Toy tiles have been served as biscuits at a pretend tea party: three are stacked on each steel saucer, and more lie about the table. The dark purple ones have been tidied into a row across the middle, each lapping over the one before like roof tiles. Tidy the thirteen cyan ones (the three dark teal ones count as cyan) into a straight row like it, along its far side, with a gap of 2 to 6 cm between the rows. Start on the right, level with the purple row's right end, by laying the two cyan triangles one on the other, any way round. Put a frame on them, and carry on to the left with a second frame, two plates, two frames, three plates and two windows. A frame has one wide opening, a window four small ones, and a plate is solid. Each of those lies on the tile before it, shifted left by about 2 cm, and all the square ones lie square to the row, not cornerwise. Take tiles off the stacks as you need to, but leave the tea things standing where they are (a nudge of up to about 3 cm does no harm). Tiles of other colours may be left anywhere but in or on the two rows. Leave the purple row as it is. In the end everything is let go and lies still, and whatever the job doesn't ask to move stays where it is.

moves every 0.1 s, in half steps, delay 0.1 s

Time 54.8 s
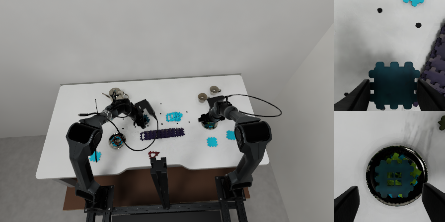C559 R552741382492596526597501525068 L465739382527595515546501411052

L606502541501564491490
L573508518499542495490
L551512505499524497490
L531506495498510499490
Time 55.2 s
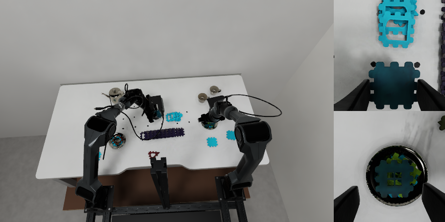C559 R552741382492596526597501525068 L479742390533594506516501401052

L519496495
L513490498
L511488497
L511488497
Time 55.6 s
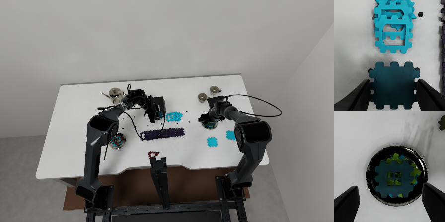C559 R552741382492596526597501525068 L481743390533594505514500401052

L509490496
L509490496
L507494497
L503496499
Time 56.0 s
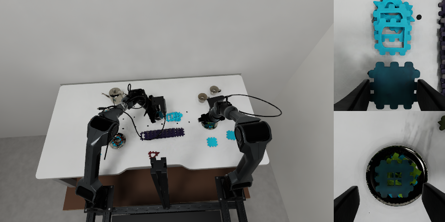C559 R552741382492596526597501525068 L482742390534594505513500401052

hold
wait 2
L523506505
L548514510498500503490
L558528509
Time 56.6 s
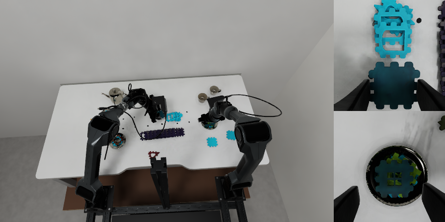C559 R552741382492596526597501525068 L484742391534594505514500401052

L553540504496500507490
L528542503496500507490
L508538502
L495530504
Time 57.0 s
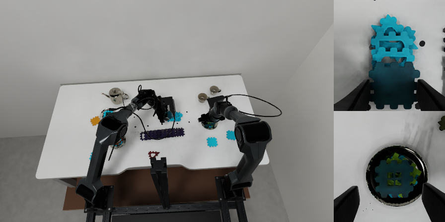C559 R552741382492596526597501525068 L493747391533594502514498401052

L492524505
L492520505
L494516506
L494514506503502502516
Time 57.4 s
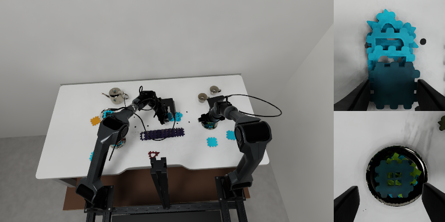C559 R552741382492596526597501525068 L493750391532595501514496401052

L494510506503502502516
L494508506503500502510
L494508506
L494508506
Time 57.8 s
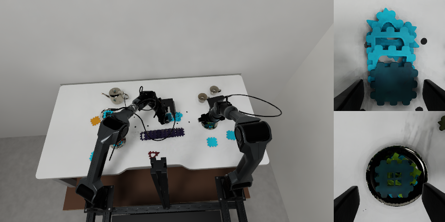C559 R552741382492596526597501525068 L493750391532595501514496401066

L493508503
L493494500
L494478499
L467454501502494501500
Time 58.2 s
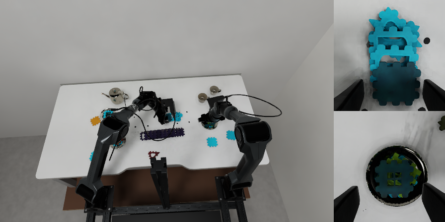C559 R552741382492596526597501525068 L493751391532595502514497401066

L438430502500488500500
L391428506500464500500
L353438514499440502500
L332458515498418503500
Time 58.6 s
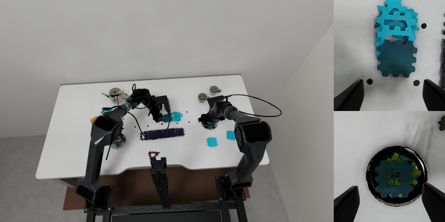C559 R552741382492596526597501525068 L482743391531595504524497403066

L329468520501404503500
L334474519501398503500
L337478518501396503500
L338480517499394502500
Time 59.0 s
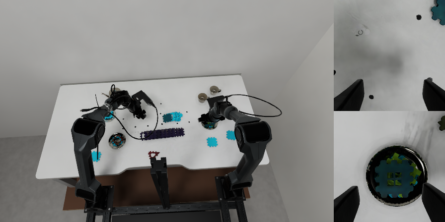C559 R552741382492596526597501525068 L454739392521596517570497428066

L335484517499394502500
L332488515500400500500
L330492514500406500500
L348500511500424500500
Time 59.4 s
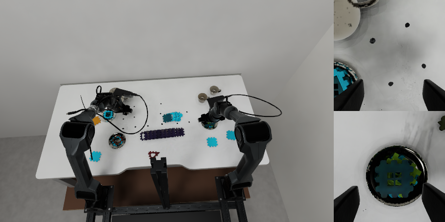C559 R552741382492596526597501525068 L429738393507597523597498478066

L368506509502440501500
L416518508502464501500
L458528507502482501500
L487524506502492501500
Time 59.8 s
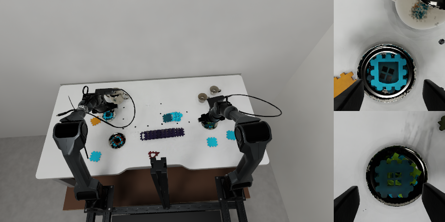C559 R552741382492596526597501525068 L409740394499597524600499509066

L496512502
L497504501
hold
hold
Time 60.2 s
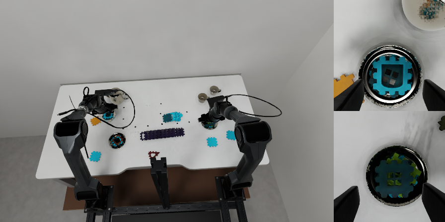C559 R552741382492596526597501525068 L408742395498597524599499511066

R502508504506502501500 L498506503
R504516509511502502500 L498514503500502500500
R506530509511502502500 L500524504
R507542504508502502500 L500530504
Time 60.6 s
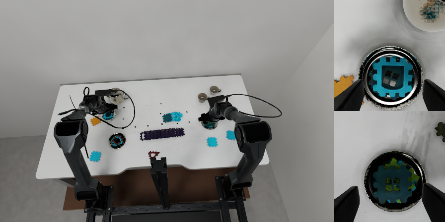C559 R552742384492595531597500524068 L408743395498597524599499512066

R504542498 L499532502
R500538496 L499530502
R500530493 L499524502
R500524493 L499518502
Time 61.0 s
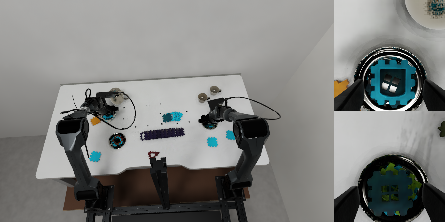C559 R553748385491594534597501524068 L408748395498597524599499511066

R501520491 L498514499
R501518491 L498512499
R502514489 L498508499
R502510489 L498504499
